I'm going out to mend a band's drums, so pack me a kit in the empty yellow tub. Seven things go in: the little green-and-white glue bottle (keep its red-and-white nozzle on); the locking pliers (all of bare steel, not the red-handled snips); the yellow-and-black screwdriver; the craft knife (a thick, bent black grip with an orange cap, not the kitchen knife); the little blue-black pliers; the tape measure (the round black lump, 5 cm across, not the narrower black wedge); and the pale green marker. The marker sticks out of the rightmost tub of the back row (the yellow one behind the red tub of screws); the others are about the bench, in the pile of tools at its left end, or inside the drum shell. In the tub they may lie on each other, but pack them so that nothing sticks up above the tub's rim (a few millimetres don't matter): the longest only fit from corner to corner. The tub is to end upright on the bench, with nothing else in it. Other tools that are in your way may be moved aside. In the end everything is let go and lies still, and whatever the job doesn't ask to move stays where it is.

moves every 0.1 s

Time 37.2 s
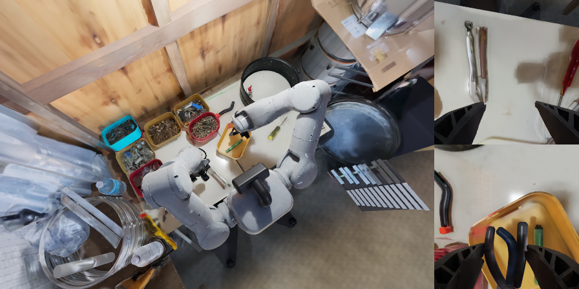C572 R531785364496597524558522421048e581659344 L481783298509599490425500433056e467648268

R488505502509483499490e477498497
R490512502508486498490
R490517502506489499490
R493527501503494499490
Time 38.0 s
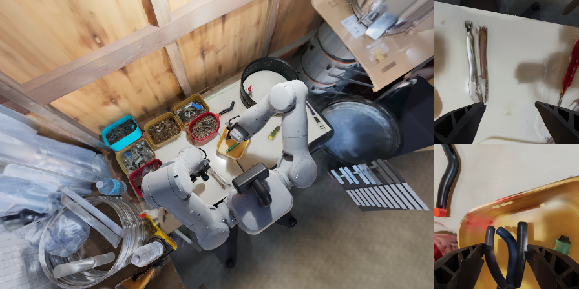C572 R525802366492594534572529437048e566670350 L481783298509599490425500433056e467648268

R501527499
R501523499
R500513500500500500514
R500505500500500500509
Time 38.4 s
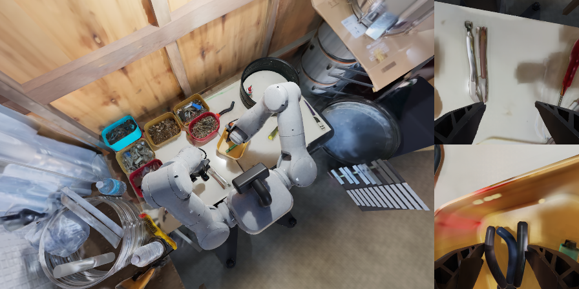C572 R526809365492594534572528437053e564676353 L481783298509599490425500433056e467648268

R500500501500500500506
hold
hold
hold
R500489499
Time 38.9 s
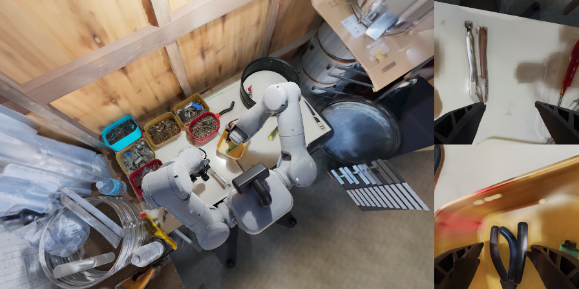C572 R526809365492594534572528437056e564676353 L481783298509599490425500433056e467648268

R501478497
R500467497
R500460498
R499459500497502501506
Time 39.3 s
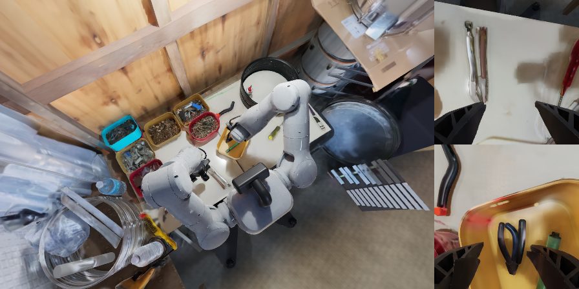C572 R527797364493594533572528437056e568666348 L481783298509599490425500433056e467648268

R499461500492503501506
R500466503489504500500e518475480
R500470506487505500500e515482485
R500473507486506500500
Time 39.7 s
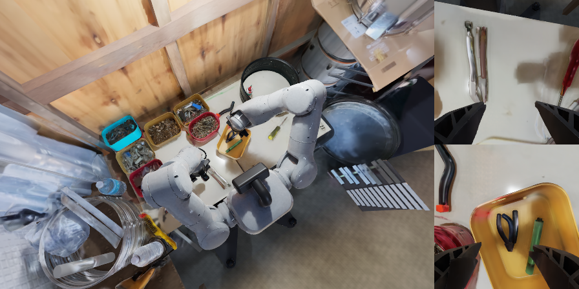C572 R527783362496599513568512428062e576656341 L481783298509599490425500433056e467648268

R500474506485506500500
R500479505488505500500
R500484506492504500500
R500492503496502500500
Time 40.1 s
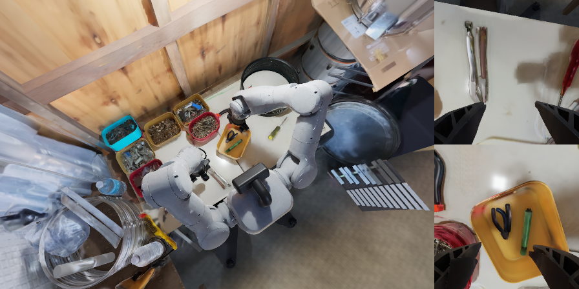C572 R527775363496600497564500423062e580655340 L481783298509599490425500433056e467648268

R500497502
hold
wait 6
R509495509498504503500
R518491517496508505500
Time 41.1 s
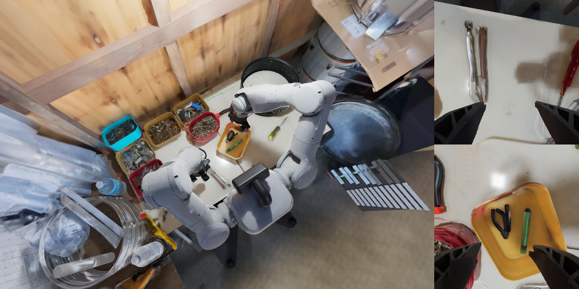C572 R530774365494600494561499421062e584655340 L481783298509599490425500433056e467648268

R523488524497511506500
R524486525497511507500
R523486525497510507500
R523488526497510506500
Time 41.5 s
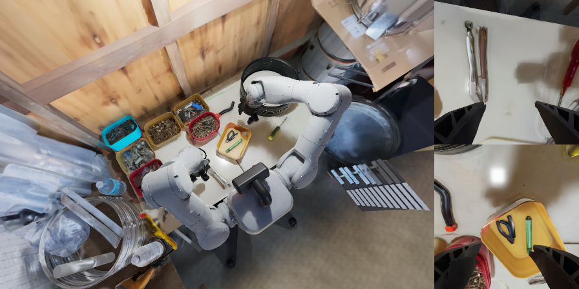C572 R538769373484598491550500414062e596657339 L481783298509599490425500433056e467648268

R524489526497511506500
R523490526497511506500
R522492527497510508500
R523494529498509510500
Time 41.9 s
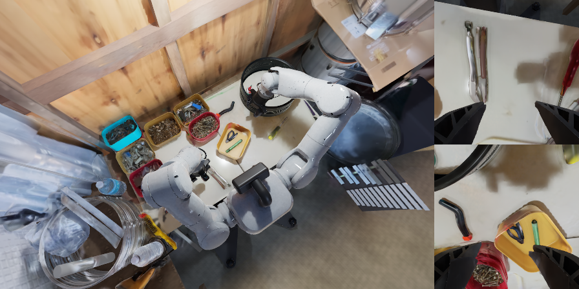C572 R548766383474596488538499407062e606660338 L481783298509599490425500433056e467648268

R521496525499509509500
R521497526499509508500
R522497528498509509500e514515503
R521499527498509509500
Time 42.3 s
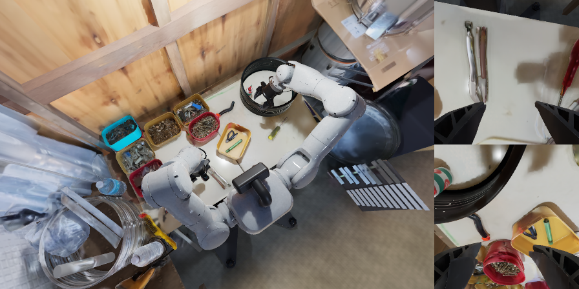C572 R557764394458590490524501403062e615667339 L481783298509599490425500433056e467648268

R522501526498509508500
R523501528498509509500
R521501526498508508500
R519504527498508508500
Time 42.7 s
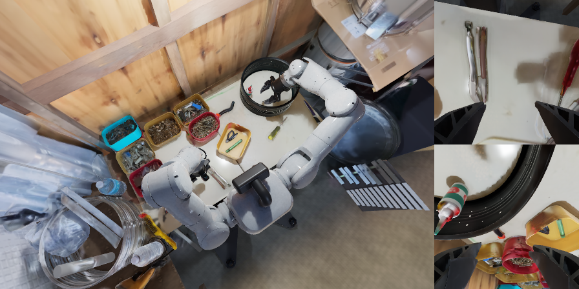C572 R566764404445583493513500401062e619675341 L481783298509599490425500433056e467648268

R518505531499508508500
R519507529499508507500
R517509529499507506500
R516512531499506506500
